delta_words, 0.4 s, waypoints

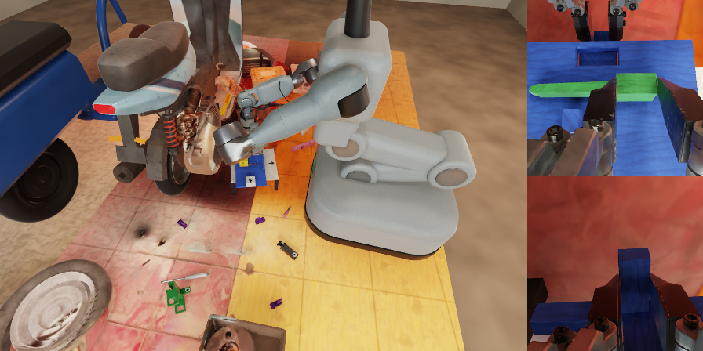R -87 1066 1094, 1 97 -25, 100 1 9, 18. L -52 987 1031, -6 77 64, 100 0 9, 25. Camera 1126, 0 76 65, 100 0 0

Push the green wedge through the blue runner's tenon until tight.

R up 4 tipright 1 close 14 L up 1 away 1 tipaway 0 close 25
